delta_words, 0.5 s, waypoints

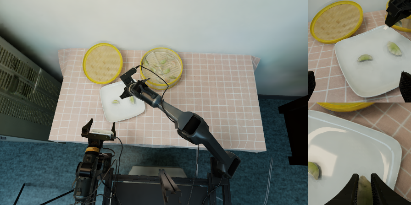R -136 817 350, -33 86 39, 77 1 63, 14. L -250 778 155, 5 38 92, 98 15 -12, 99. Camera 917, 0 95 32, 100 0 0

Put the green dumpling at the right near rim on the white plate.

R left 56 down 59 near 25 ccw 1 tipleft 3 close 5 L right 0
